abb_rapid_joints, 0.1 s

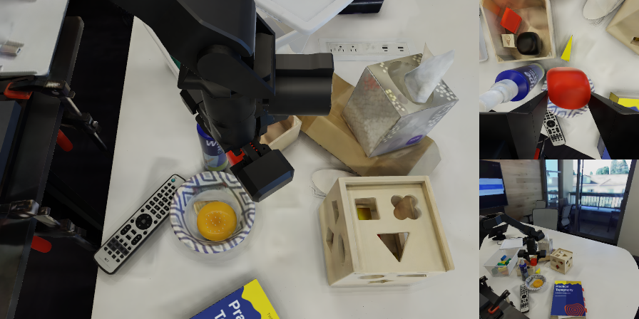R joints -7 125 85 -47 -4 -36, 408 -38 163, 5 6 -100, 49 -87 -3, 45. Camera 395 -276 614, 3 45 -89, 100 -7 0
MoveAbsJ [-6.9,125.4,85.4,-47.3,-4.1,-36.1], vmax, fine, tool0;
g_MoveTo 45.4;

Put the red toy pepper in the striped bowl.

MoveAbsJ [-7.0,125.0,83.8,-46.1,-4.1,-36.3], vmax, fine, tool0;
g_MoveTo 41.0;
